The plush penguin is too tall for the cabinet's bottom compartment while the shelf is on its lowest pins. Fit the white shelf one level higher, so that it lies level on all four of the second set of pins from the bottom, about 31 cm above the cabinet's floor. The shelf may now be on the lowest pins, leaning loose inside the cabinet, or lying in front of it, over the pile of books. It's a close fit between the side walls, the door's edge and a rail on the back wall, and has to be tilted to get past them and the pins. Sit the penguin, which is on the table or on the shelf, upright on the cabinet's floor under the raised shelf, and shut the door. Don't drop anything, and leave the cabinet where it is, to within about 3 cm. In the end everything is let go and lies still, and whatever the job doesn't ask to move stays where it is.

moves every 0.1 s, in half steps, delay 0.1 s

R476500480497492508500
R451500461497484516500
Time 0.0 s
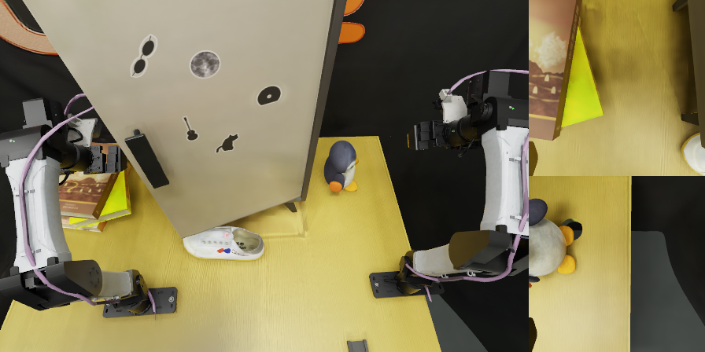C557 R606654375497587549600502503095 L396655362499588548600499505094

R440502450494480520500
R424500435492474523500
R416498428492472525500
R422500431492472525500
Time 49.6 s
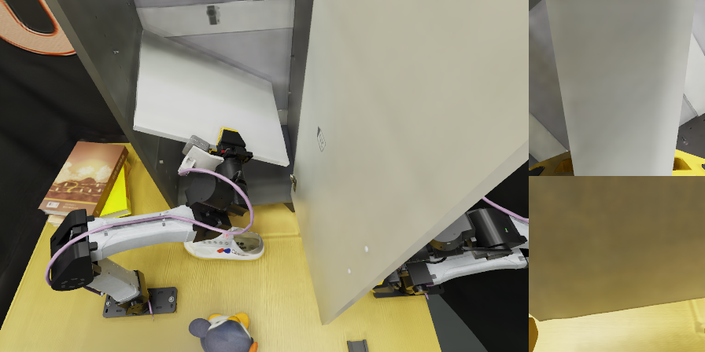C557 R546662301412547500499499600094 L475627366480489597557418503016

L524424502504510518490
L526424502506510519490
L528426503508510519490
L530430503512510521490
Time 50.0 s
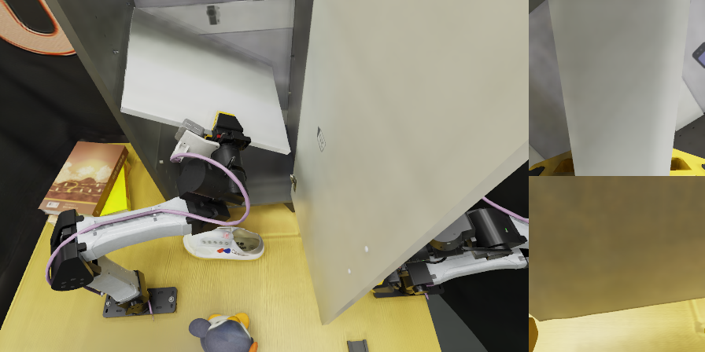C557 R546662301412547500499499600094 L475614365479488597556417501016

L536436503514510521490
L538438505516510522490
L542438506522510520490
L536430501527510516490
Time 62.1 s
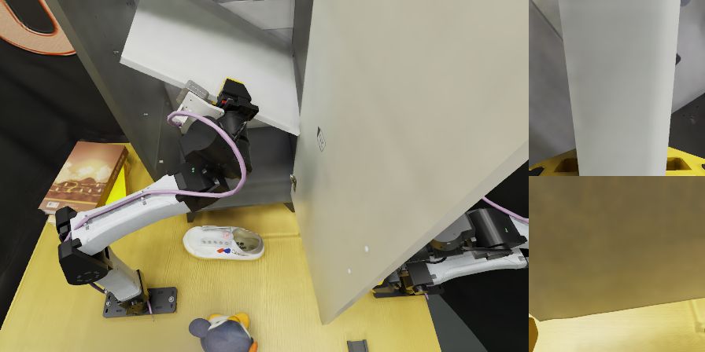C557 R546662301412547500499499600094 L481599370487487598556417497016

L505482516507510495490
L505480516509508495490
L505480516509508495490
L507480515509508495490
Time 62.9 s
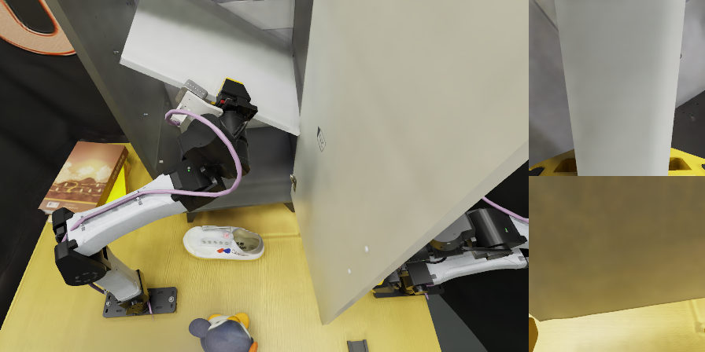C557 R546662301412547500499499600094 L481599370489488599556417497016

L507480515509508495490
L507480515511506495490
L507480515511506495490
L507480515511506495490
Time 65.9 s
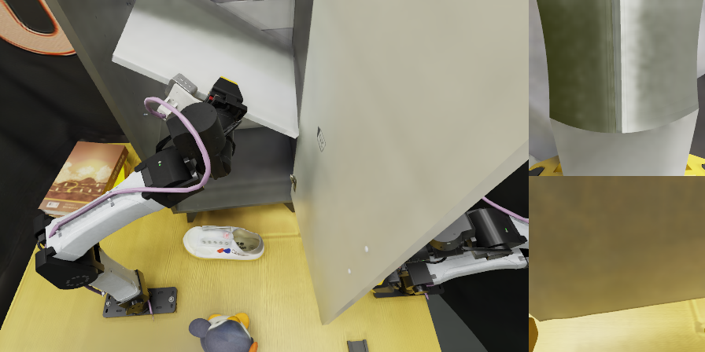C557 R546662301412547500499499600094 L479598368501496600555416496016

L512482499522502496490
L506476497525500494490
L505472492527498494490
L503466488527498492490
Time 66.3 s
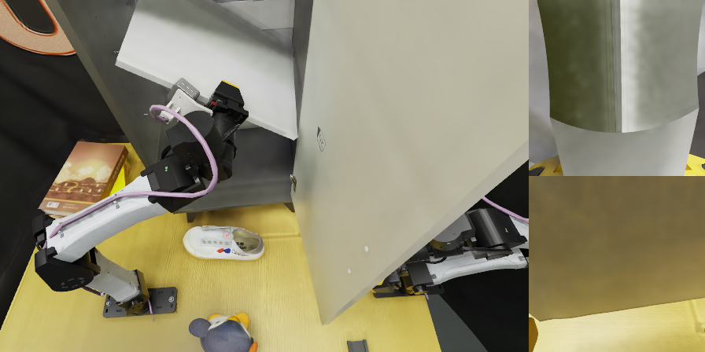C557 R546662301412547500499499600094 L480600369501491600557418493016

L499462484529498489490
L496460482529498487490
L492456479532498483490
L488452477532498481490
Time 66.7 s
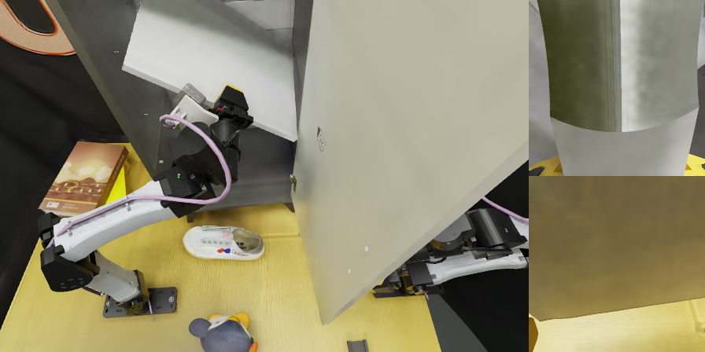C557 R546662301412547500499499600094 L481602369500485599561421488016

L484448476532498479490
L482444476534498475490
L480444476534496475490
L480448478534496477490
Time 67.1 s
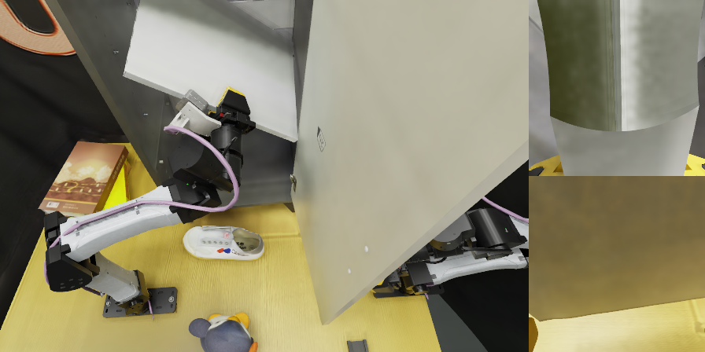C557 R546662301412547500499499600094 L482601367499479598562423484016

L483458484530496483490
L487470491523496488490
L488478497517496493490
L492486499512496497490
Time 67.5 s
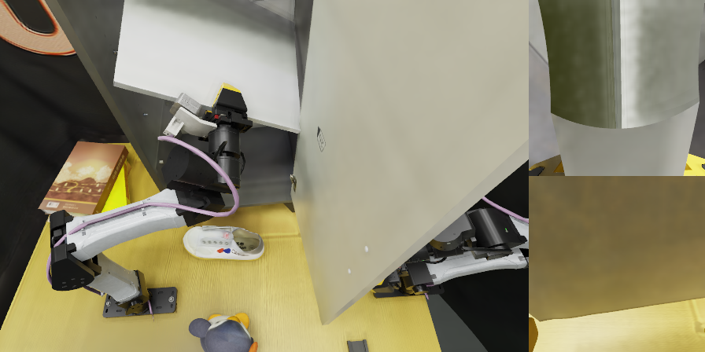C557 R546662301412547500499499600094 L480596365497470595554419476016

L496490500512496501490
L498492502510496503490
L498494502510498505490
L498492502508498503490
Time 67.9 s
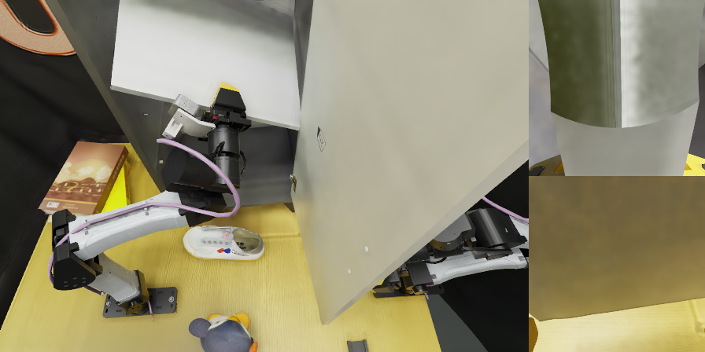C557 R546662301412547500499499600094 L480596364495468595552418475016

L500492500508500503490
L502488498506502501490
L500488498506504501490
L502488498506504501490
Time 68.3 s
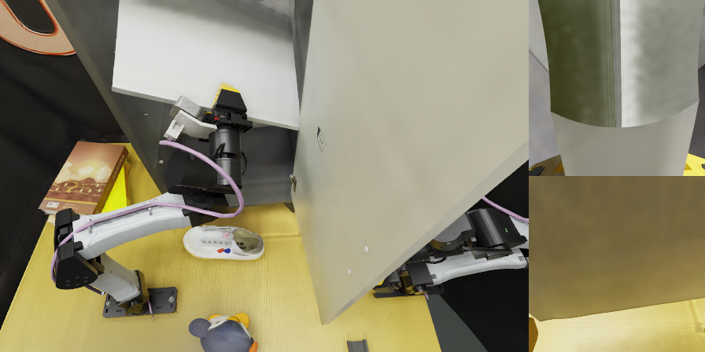C557 R546662301412547500499499600094 L480596364494467594554419475016

L502490498504504500490
L504490498504504502490
L504490498504504502490
L504490498504504502490
L504490504506502503490
L503488508506502503490
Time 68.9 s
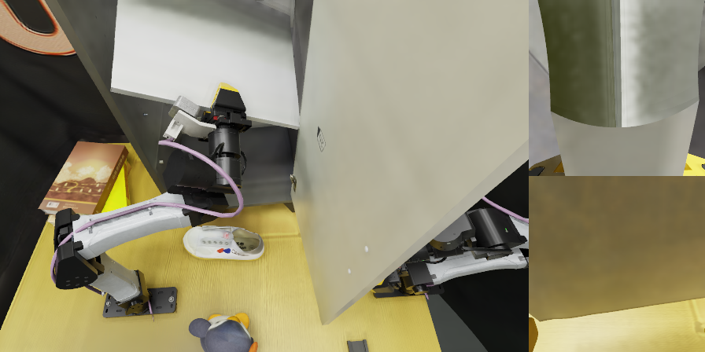C557 R546662301412547500499499600094 L479596365494467594553419475016

L505488509506500503490
L511488507508502501490
L522488502510504501490
L528490499512504499490
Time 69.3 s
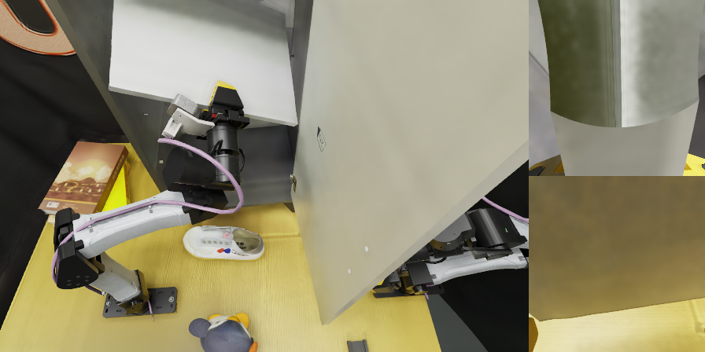C557 R546662301412547500499499600094 L478596366492467594554419476016

L530488497514504497490
L529482493514506495490
L525482492514506495490
L523480490515506493490
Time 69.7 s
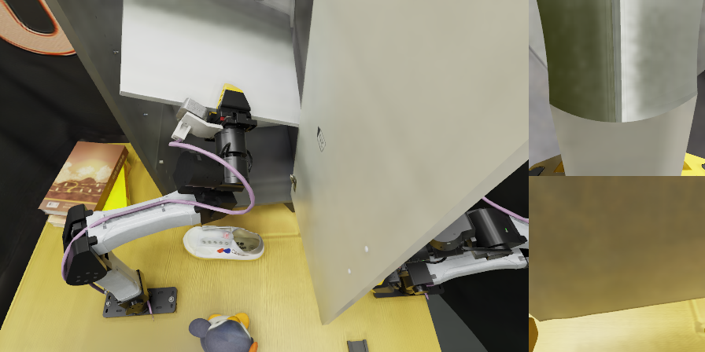C557 R546662301412547500499499600094 L481599367491465593554419475016

L523482490517506491490
L523484488517508489490
L523486488517508489490
L523486488517508491490
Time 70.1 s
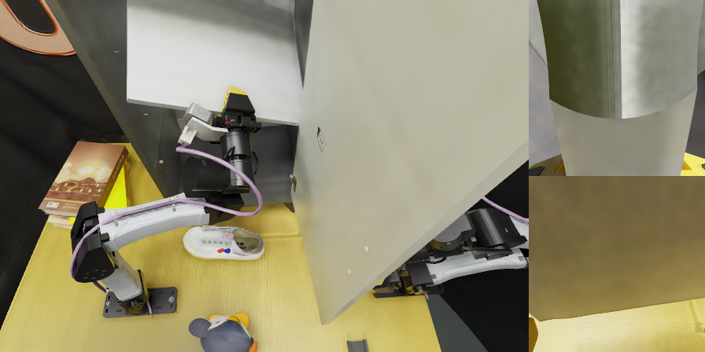C557 R546662301412547500499499600094 L483600367489463592550418473016

L519490490515508493490
L517492489514508495490
L517498491512508497490
L519504492510510499490
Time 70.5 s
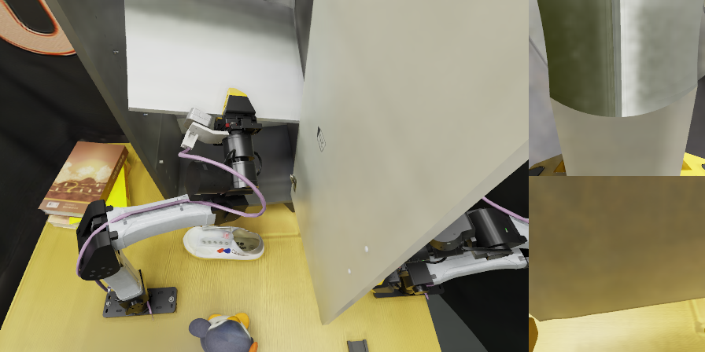C557 R546662301412547500499499600094 L483601367486461591545416471016

L525508494510510505490
L530518497507510509490
L534522499505510511490
L534518499505510511490
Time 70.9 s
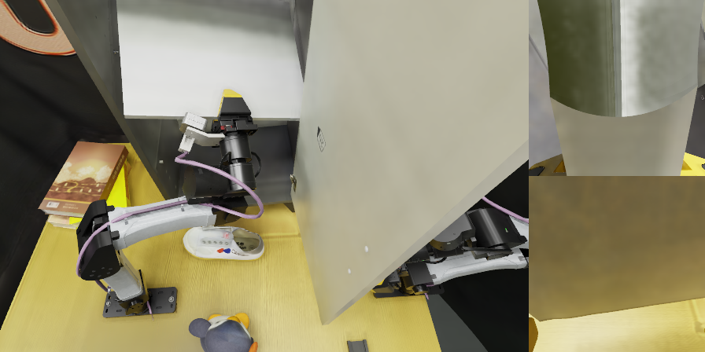C557 R546662301412547500499499600094 L481601366484460590540414469016

L534518501505510511490
L532520501505510511490
L532520501505510511490
L534516501505510512490
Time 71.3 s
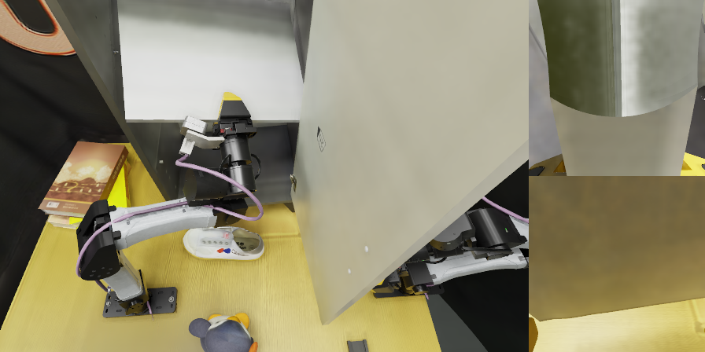C557 R546662301412547500499499600094 L481603366484460590538413468016

L532510501505508512490
L532506501505508512490
L532506501505508514490
L534506501505508514490
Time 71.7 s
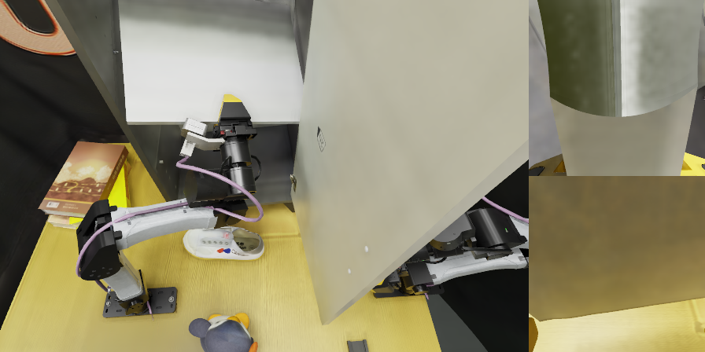C557 R546662301412547500499499600094 L481604366484460590537413468016

L534506501505508514490
L532504501505508514490
L528500499507506513490
L526498498507506513490
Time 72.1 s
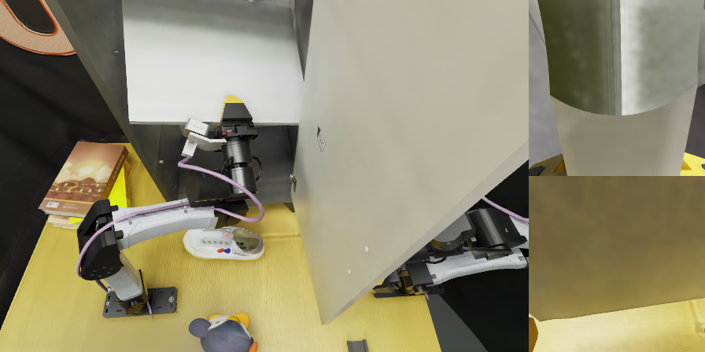C557 R546662301412547500499499600094 L482605366485460591538413468016

L524496498507506513490
L524496498507506513490
L522496498507506511490
L520494498507506509490
L520492496509506509490
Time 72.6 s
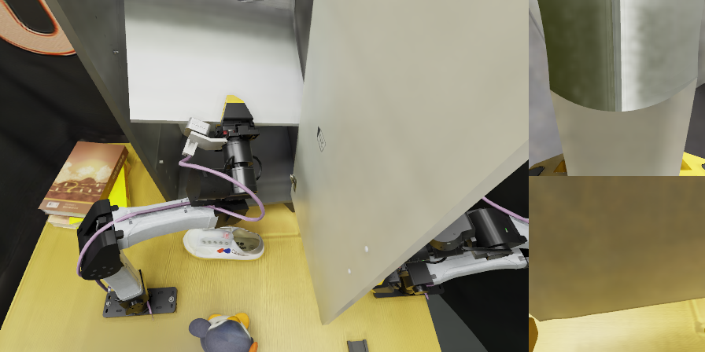C557 R546662301412547500499499600094 L482606367485461591539413469016

L518492496509506507490
L518492496509506507490
L518492496509506507490
L518492496509506509490
L518492496507506509490
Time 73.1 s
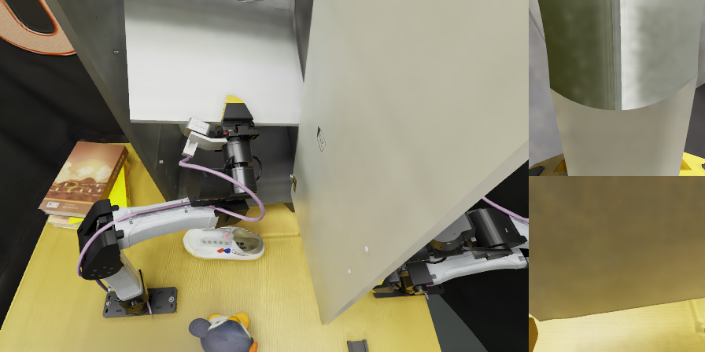C557 R546662301412547500499499600094 L482606367485461591539413469016

L518492496507506509490
L518492496507508509490
L518492496509506507490
L516492495508508505490
L516492497506508505490
L516492497504508504490
L514494499502508504490
L514494499500508502490
L514494499498508502490
L514494499496508504490
L514494499494508503490
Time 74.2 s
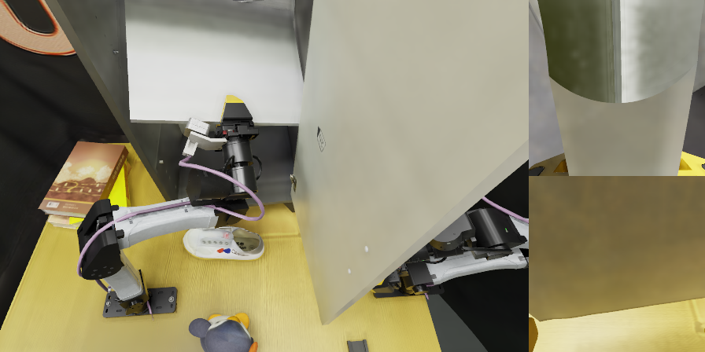C557 R546662301412547500499499600094 L482606367484462591538413469016

L514494499494508503490
L514492497494508503490
L514492497493508505490
L514492497493508505490
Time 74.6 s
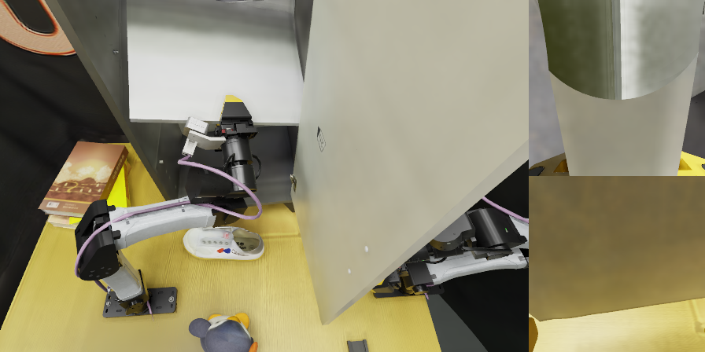C557 R546662301412547500499499600094 L481607368484465592535411472016

L514492497491508505490
L514492495491508505490
L514490495493506505490
L515490493495506508490
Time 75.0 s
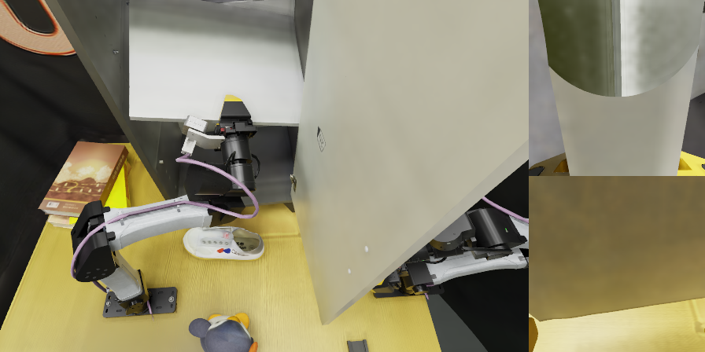C557 R546662301412547500499499600094 L481607369485468593533409474016

L515488493497506508490
L515488493499504508490
L515488493499504508490
L515488491499504508490
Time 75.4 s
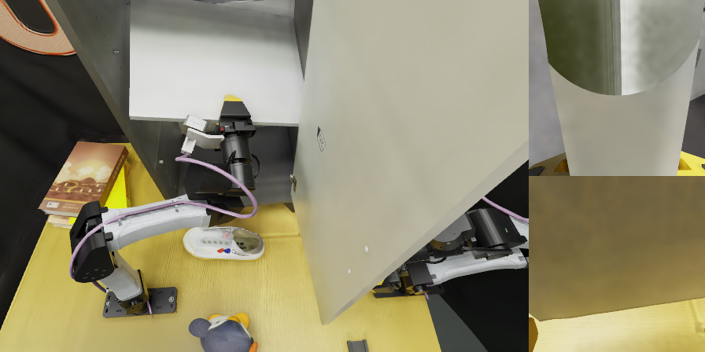C557 R546662301412547500499499600094 L481607369485469594533409475016

L515488491499504508490
L515488493499504508490
L515488493499504508490
L515488493499504508490
L515488491499504508490
L515488491499504508490
L515488493499504508490
L512490495497504508490
L512492499497506506490
L512494503495506506490
L510498505494506503490
L510504505496506502490
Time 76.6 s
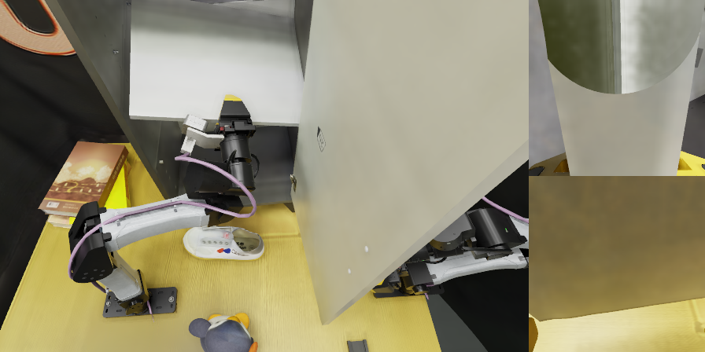C557 R546662301412547500499499600094 L481607369486470594532408476016

L508508505498506500490
L507514507498506498490
L505520507500508496490
L503522506501508492490
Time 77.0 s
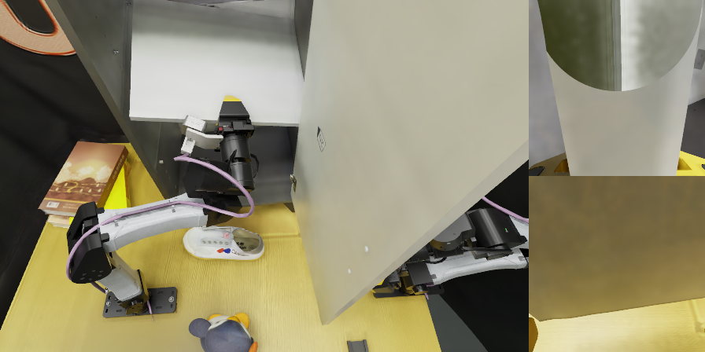C557 R546662301412547500499499600094 L481609369485471595528407476016

L503524506501508492490
L503522506503506494490
L501524506503506494490
L502524504503506494490
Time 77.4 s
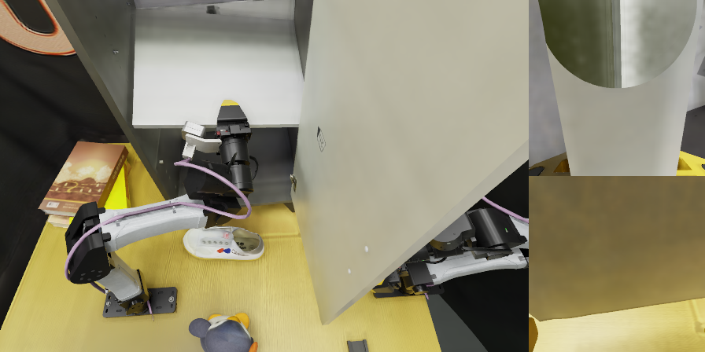C557 R546662301412547500499499600094 L480612370485472595520405476016

L501524506503506494490
L501522506502506496490
L501522506500504496490
L499522506500504498490
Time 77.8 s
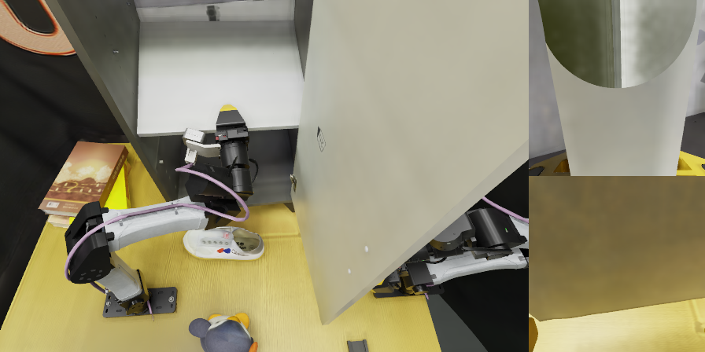C557 R546662301412547500499499600094 L479617371485473595510404474016

L499522506500504498490
L499522506500504498490
L499520506500502500490
L499516506
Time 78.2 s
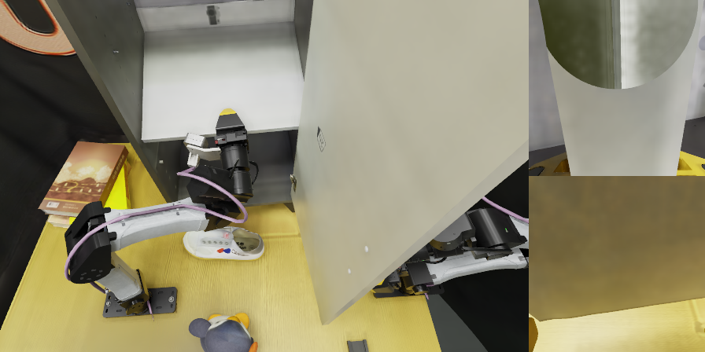C557 R546662301412547500499499600094 L479619372485474595503403474016

L497518506496502502490
L497520506494502501490
L497520506490500501490
L495518508488500501490
L495518508484498501490
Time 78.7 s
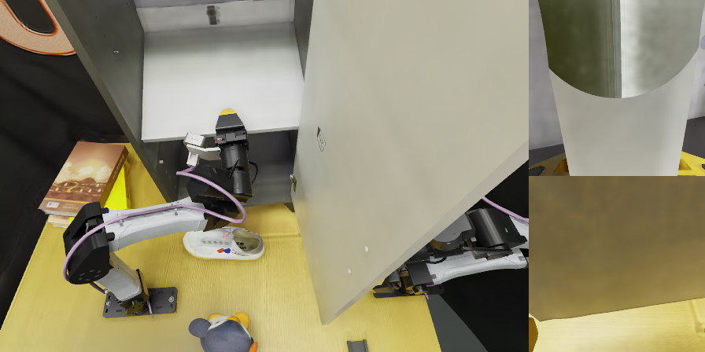C557 R546662301412547500499499600094 L479619372486475596503403475016

L493516507482498498490
L493516507480496498490
L493514507478494498490
L493514507478492498490
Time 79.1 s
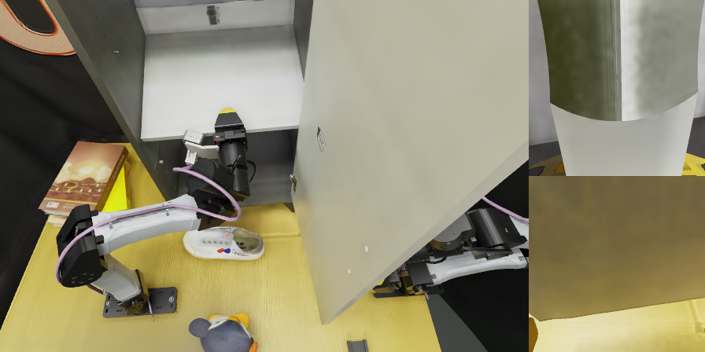C557 R546662301412547500499499600094 L479619372488479597503402480016

L493514507478492498490
L493516507478492500490
L491516507478492500490
L491516505480492500490
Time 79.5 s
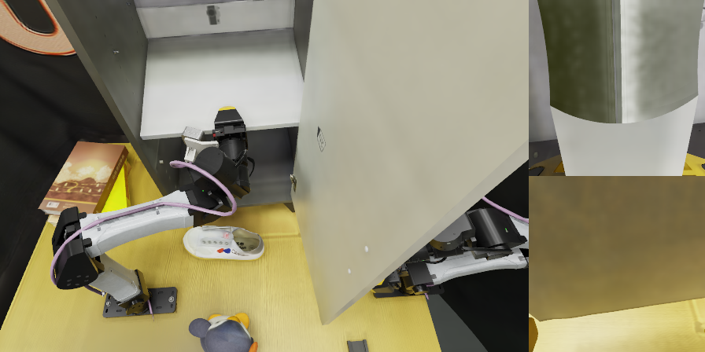C557 R546662301412547500499499600094 L479619372488488598502401488016

L491516507480492500490
L500500500500500500490
hold
L503508494
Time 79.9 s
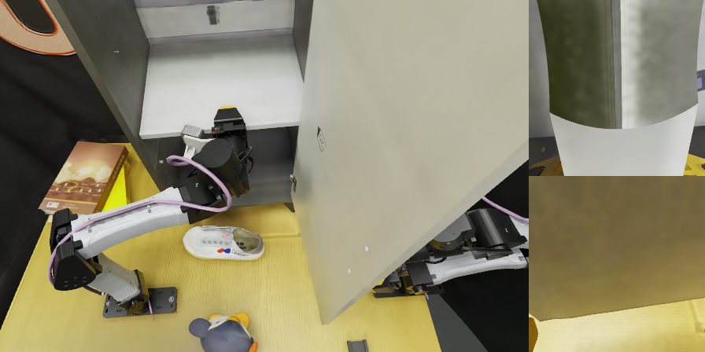C557 R546662301412547500499499600094 L479619372488493599501400493016

L503508494
L502508496
L500508496
L500508496
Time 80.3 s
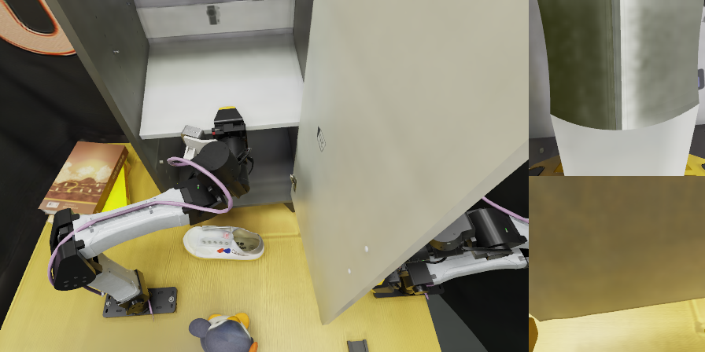C557 R546662301412547500499499600094 L479619372488491599502400491016

L500508496
L500508496496498500490
L500510496494498499490
L500510496492498499490
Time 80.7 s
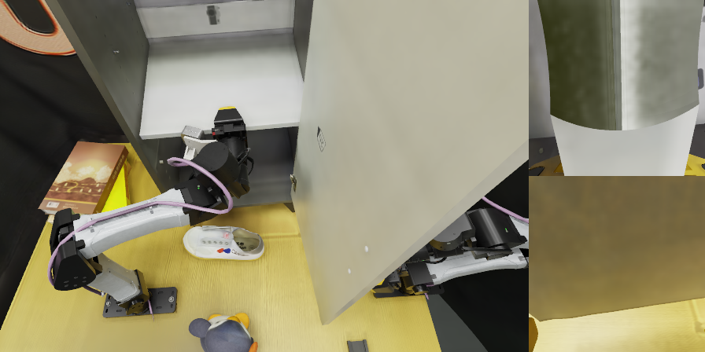C557 R546662301412547500499499600094 L479619372488491599502400491016

L500512496490498499490
L500512496488498499490
L500514496486496499490
L500514496486496499490
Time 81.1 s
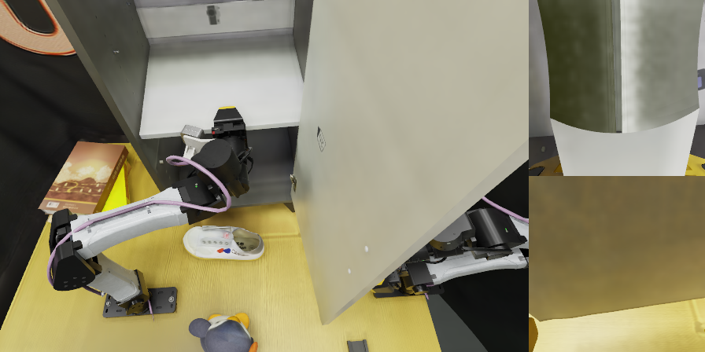C557 R546662301412547500499499600094 L479619372489493599501400493016

L500514496486496499490
L500514496488496499490
L500514496488496499490
L500514498488496499490
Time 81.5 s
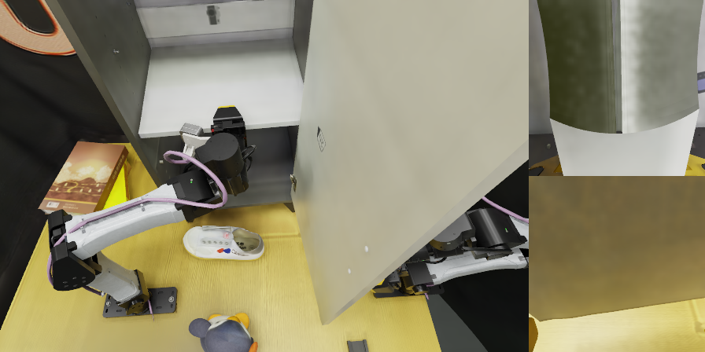C557 R546662301412547500499499600094 L479618372489497599501400497016

L500514498488496499490
L502516498490496499490
L502516498494496499490
L502516498494496499490
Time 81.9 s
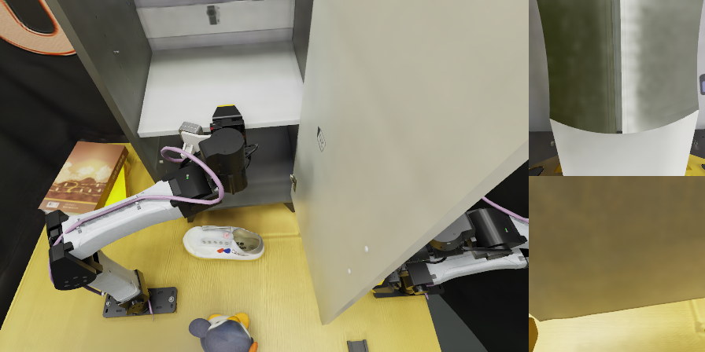C557 R546662301412547500499499600094 L479618372489501599500400501016

L502516498496496500490
L502516498496496500490
L502516498
L502516498
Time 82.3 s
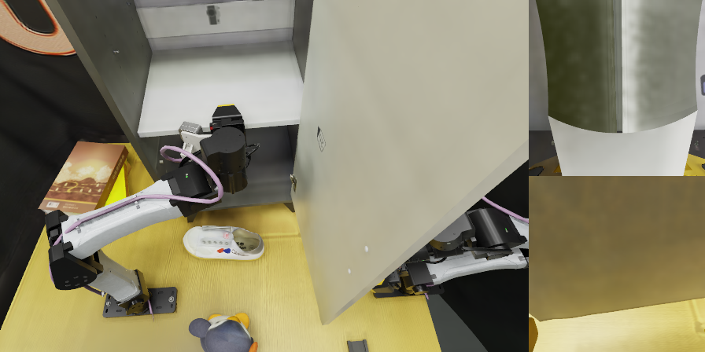C557 R546662301412547500499499600094 L479618372489502599500400502016

L502516500
L500516500
L500514500
L502514500
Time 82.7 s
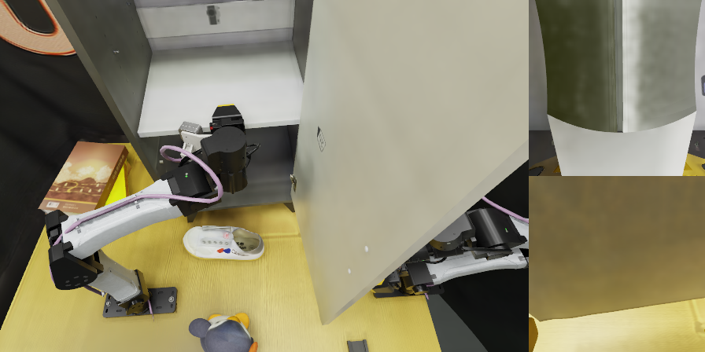C557 R546662301412547500499499600094 L479618372489503599500400502016

L502514500
L502514500
L500514500498496502540
L500514500498496502540
L496512502500494504540
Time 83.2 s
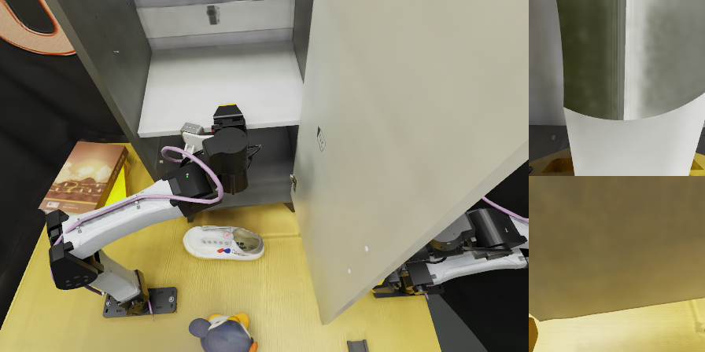C557 R546662301412547500499499600094 L483620371494504600498400504038

L457490510504480504540
L441472509506476503535
L443468509506478501518
L449470505506480499500
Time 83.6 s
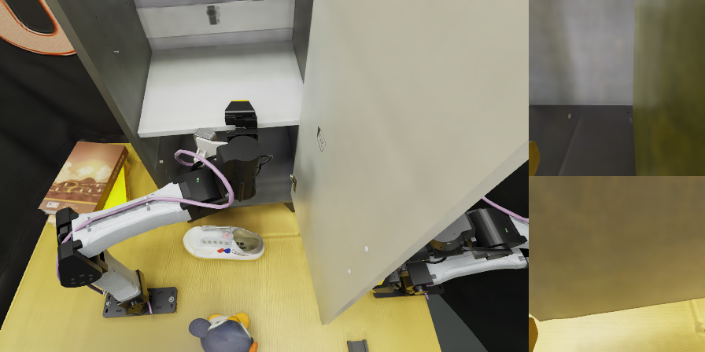C557 R546662301412547500499499600094 L486624370496506600501400506093

L460472502504486496500
L476478500504492496500
L492490495
L503496466502512500500
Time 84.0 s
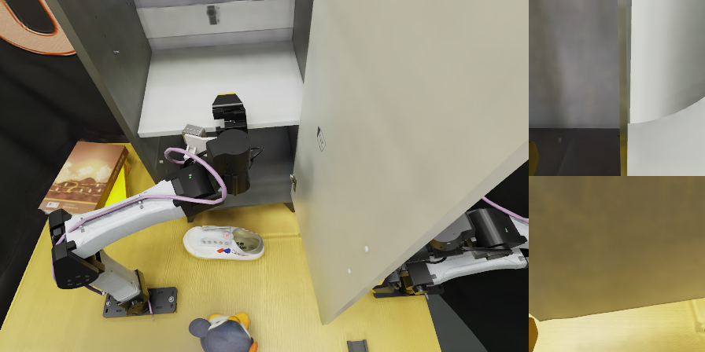C557 R546662301412547500499499600094 L480620372489503599500400503093

L506500434502526502500
L505500440500524502500
L508490430502530500500
L513496427502536504500
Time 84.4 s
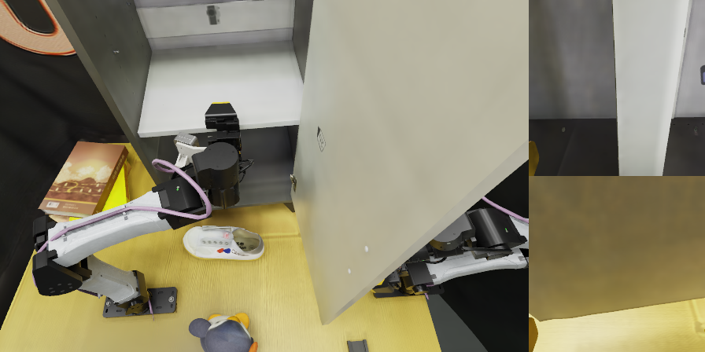C557 R546662301412547500499499600094 L478619364495502600500400502093

L519512444499532508500
L519512444499534514500
L517514449500536522500
L513528441499542534500
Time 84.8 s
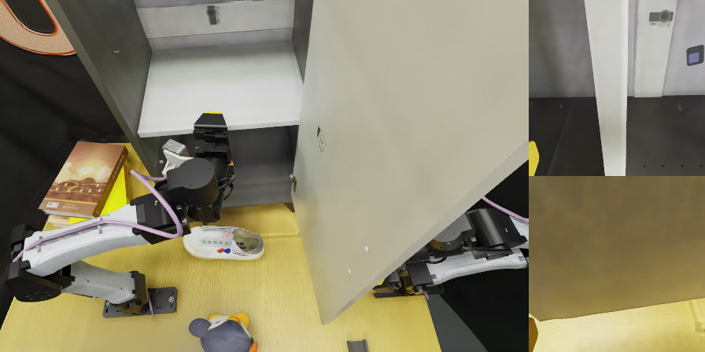C557 R546662301412547500499499600094 L476617355508501600501400501093

L512528435500548540500
L512530439502548542500
L517540441504548545500
L525552446506548547500
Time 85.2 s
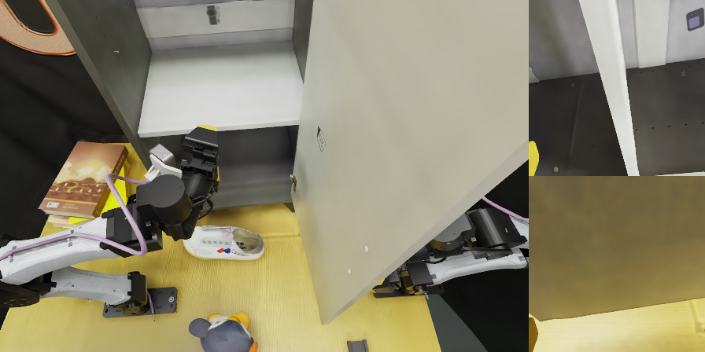C557 R546662301412547500499499600094 L473618347526501597514401498093

L531560449508548549500
L531560451510548547500
L529558448512550545500
L527554446512550545500
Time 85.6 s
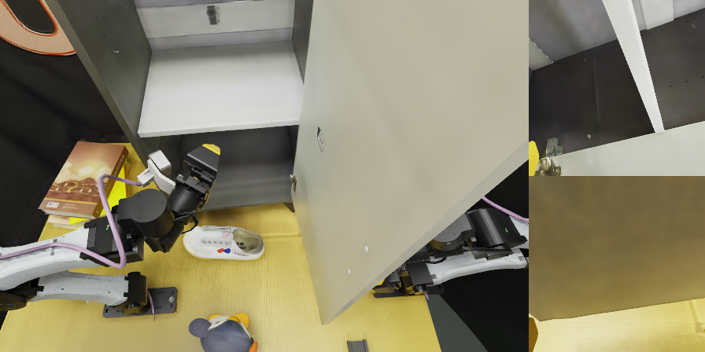C557 R546662301412547500499499600094 L473624341541504591530405490093

L527554446512552543500
L527554444512552543500
L525560444512550545500
L525562444512550545500
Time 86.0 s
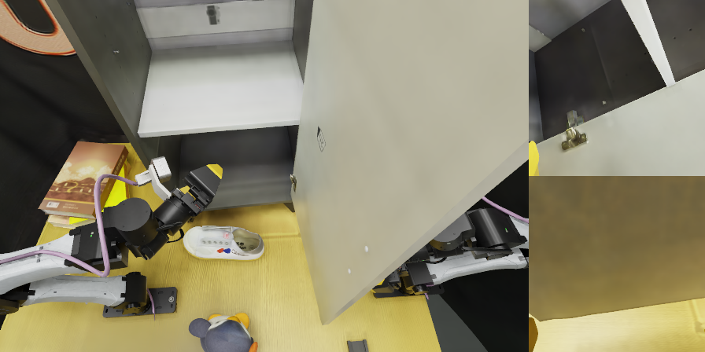C557 R546662301412547500499499600094 L473629335558506581543413477093

L523562444510550545500
L521564442510550547500
L519564442510550547500
L515566443510550545500
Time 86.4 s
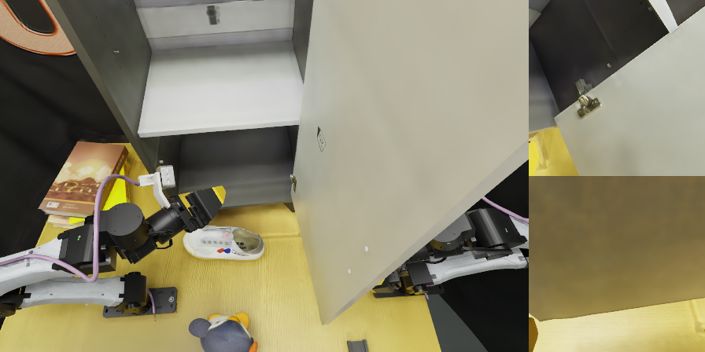C557 R546662301412547500499499600094 L473635327573514567552425459093

L513568443510550545500
L509568441512550541500
L506568436514550541500
L500568430515550537500
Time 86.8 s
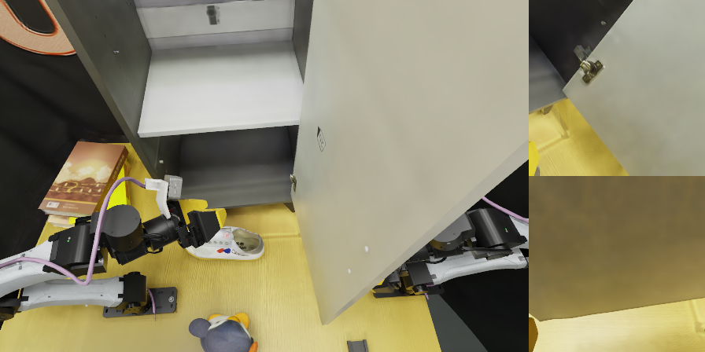C557 R546662301412547500499499600094 L473641321582524553555438443093

L497566427517552534500
L491566423519552530500
L489566419520554528500
L487560417520554526500
